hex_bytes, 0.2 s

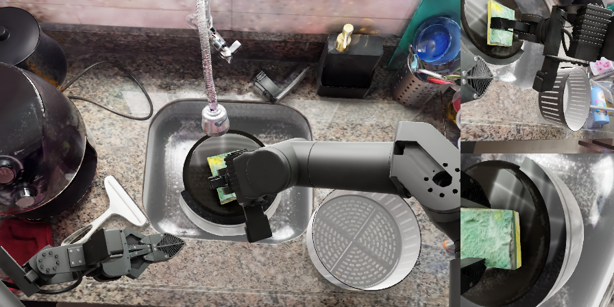R -1 1030 280, -9 96 28, -96 0 -29, 64. L -99 872 107, 79 57 21, 26 0 -97, 0. Camera 999, 0 95 31, 100 0 0

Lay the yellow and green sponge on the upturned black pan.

80B7FC7F680281C7FA39F7F87F87EF80A8098149F6
